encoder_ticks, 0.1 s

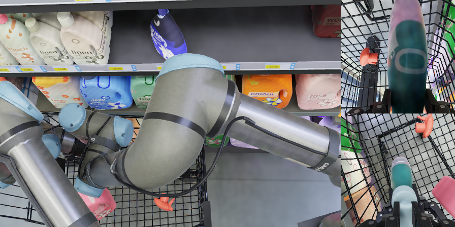R joints -32 -158 -76 -41 87 184, 493 203 -411, -3 -11 -99, -81 59 -4, 18. L joints -69 -168 -89 -56 56 -30, 494 200 -504, -32 -71 -63, 91 -42 2, 45. Camera 4 -7 860, 40 -1 -92, -27 -96 -10
1683,250,1182,1587,3041,4140,18,1263,135,1030,1414,2689,1707,45

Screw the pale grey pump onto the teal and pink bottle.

1684,249,1183,1585,3038,4245,0,1263,135,1029,1412,2689,1707,5
